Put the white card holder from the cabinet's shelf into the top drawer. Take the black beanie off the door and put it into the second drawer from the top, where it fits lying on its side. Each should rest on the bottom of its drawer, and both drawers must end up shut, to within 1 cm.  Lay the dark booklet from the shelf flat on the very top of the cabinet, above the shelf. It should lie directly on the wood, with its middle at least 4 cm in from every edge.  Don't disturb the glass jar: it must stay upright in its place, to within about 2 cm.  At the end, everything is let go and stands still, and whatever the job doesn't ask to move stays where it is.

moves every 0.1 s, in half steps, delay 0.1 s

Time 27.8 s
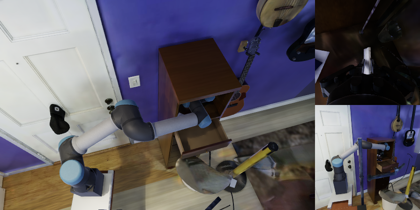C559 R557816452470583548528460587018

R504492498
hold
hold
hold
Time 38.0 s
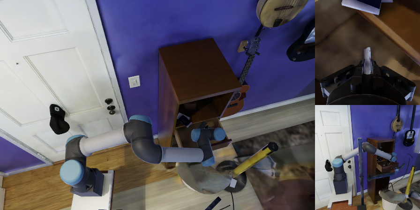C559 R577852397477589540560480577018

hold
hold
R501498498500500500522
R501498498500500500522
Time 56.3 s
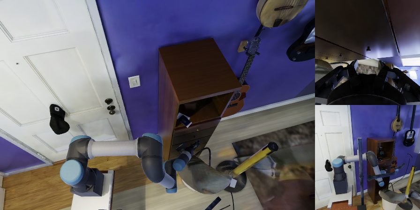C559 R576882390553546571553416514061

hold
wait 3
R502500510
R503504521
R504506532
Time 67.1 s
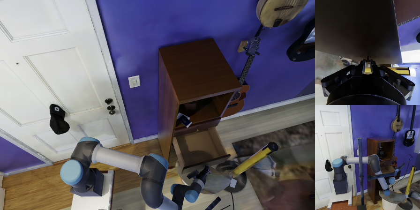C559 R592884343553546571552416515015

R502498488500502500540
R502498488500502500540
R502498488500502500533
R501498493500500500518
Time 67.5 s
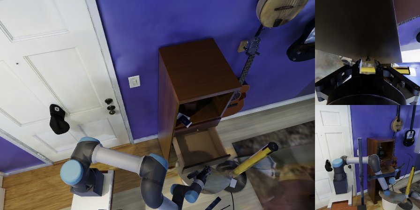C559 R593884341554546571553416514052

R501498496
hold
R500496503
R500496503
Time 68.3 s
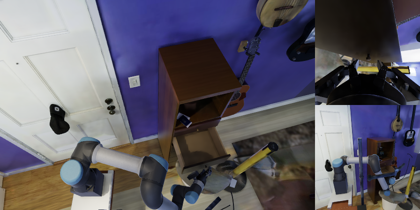C559 R593884341554546571553416514055

R497490497498504499505
R492480494496506499505
R489470488496510499505
R489472488496508499505
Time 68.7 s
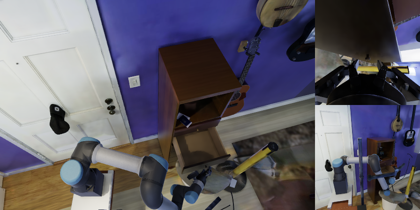C559 R592883340555546570553416514058

R488468487493510499510
R488464487493512499508
R489460485490514499508
R489458485490514499508
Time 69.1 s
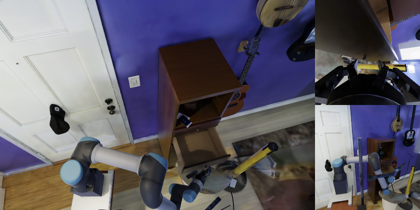C559 R591879339558548566553416514066

R489456485490514499500
R489454488490514499500
R488458490490514499500
R490456494490514499507
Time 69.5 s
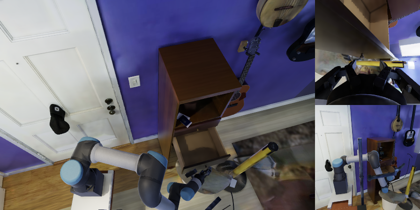C559 R589873337561550561554417515068

R491456498489514501507
R494454500489514501507
R495452503487514502507
R495452503487514502500
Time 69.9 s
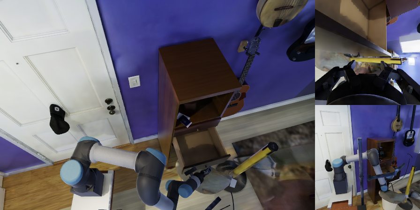C559 R588867337565554554555418515075

R493452505487516502500
R495458506489514504500
R495458506489514504510
R495456506489514504510
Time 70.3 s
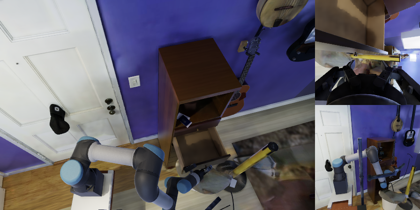C559 R588862337567557548557419516075

R495454506489514504510
R493454505487514502510
R495452503487516502500
R495452503487516502500
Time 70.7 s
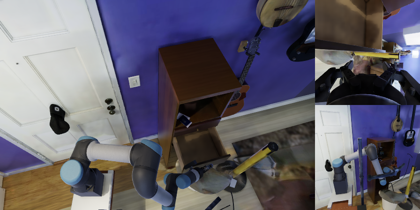C559 R587857337569560541559421517085

R495460503490514502500
R496460505490514502500
R495460506490512502500
R495458506487514502500
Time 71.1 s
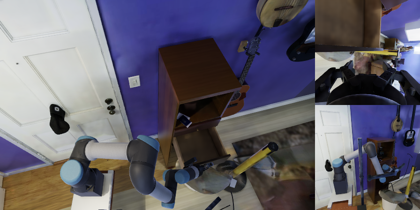C559 R586851337570562534561422516085

R496466505490510502500
R496476505493508502500
R497486503496504502500
R497494503
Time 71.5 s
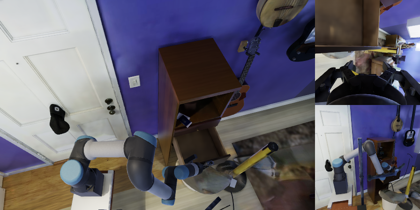C559 R586847338571564529562423517085

hold
hold
hold
hold
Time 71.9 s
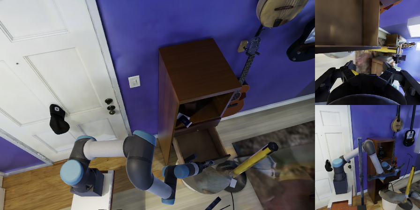C559 R586847338571564529562424517085

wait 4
R499496502
R494486508497494500500
R486470517493488502500
R474450528486478504500
R458430540482468506500
R439410553476458506500
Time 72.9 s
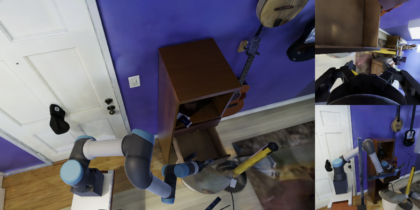C559 R583842341568567531562426525085

R419394565474450506500
R396380577471442507500
R372370586469434505500
R349364592469426505500
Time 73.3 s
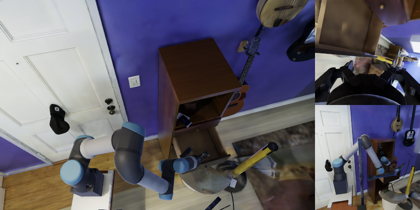C559 R574830348559572536557431544085

R324364597469420505500
R298366599472416505500
R338400578479434503500
R320404576483432501500
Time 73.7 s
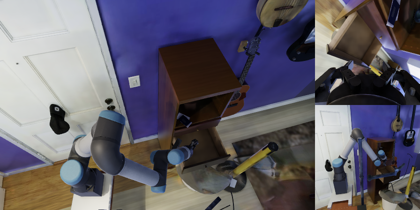C559 R553814360544578544540439569085

R305410576484430500500
R275410580487422500500
R318430564490438499500
R302436563493436496500
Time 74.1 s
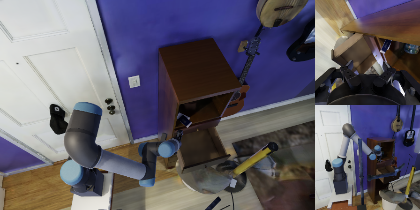C559 R527802369529582550516445582085

R294442561495434496500
R272448562497430495500
R262454561500428494500
R264462557501430496500
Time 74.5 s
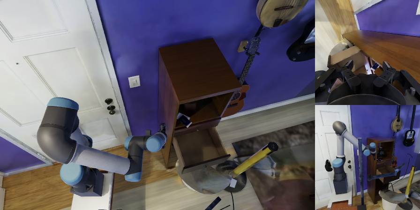C559 R505796376517582554494446584085

R277472550504434495500
R299480542504442495500
R327488534505450494500
R360492526505460497500
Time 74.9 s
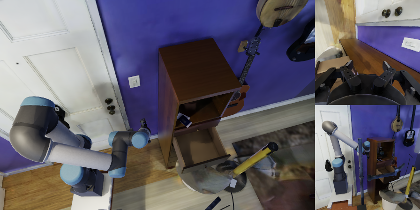C559 R477793382503581558470445578085

R398496519505472497500
R436498511504482498500
R464500506501490498500
R482500503
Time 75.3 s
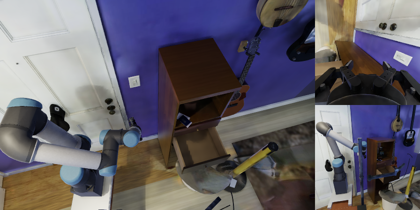C559 R467792383498580559462445574085

R492500504
R496500502
hold
R496502505
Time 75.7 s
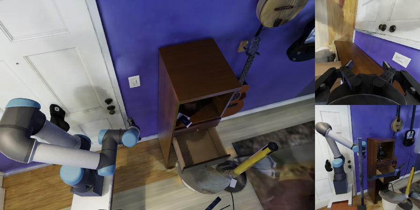C559 R466792384498581559461445574085

R490504512498494499500
R478508529496488499500
R463512547493480499500
R445516569490472497500
R426518587487464497500
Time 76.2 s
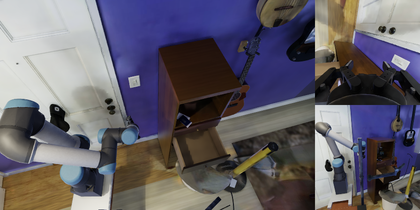C559 R463793388495582557457446572085

R409522604484456494500
R388524617482450493500
R368528629481442489500
R345530634480438486500
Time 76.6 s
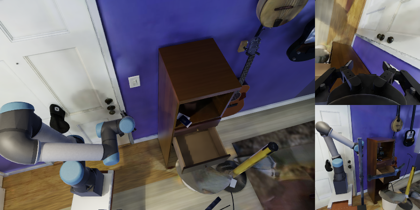C559 R451796401486586550442452566085

R324532637480434483500
R303534637480430480500
R283536633482428477500
R330528599487444481500
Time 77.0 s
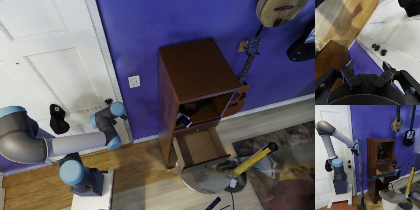C559 R426801419480591536420463548085

R315528592488444480500
R298528584491442477500
R267530581492436475500
R311524560496450481500
